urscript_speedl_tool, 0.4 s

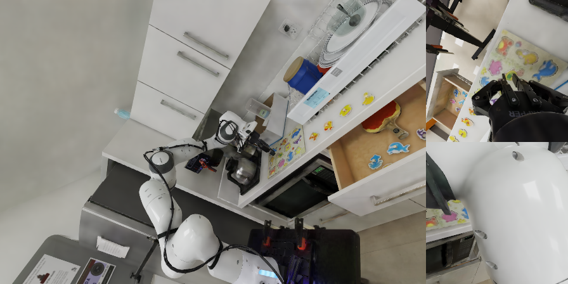R -260 508 1054, -15 97 -20, -3 20 98, 26. Camera 567, -32 16 93, 46 89 0

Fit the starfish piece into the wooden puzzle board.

speedl(in_tool([0.001, -0.071, -0.002, 0.00, 0.00, -0.01]), a=5)
rq_move(179)
